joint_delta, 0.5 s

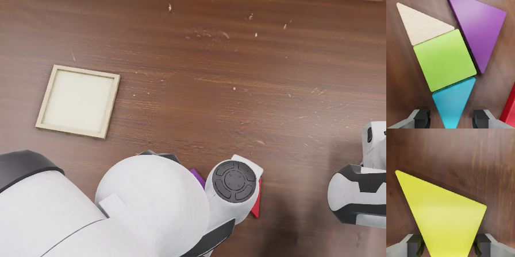R joints -33 29 10 -140 -24 169 -51, 436 -371 14, 0 0 -100, 100 7 0, 49. L joints -39 27 -2 -145 5 171 -69, 329 -75 18, 0 0 -100, 92 -38 0, 41. Camera 149 -34 1020, 34 4 -94, 12 -99 0

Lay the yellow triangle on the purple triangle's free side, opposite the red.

R472419568455518455506495 L518439487476496462510502
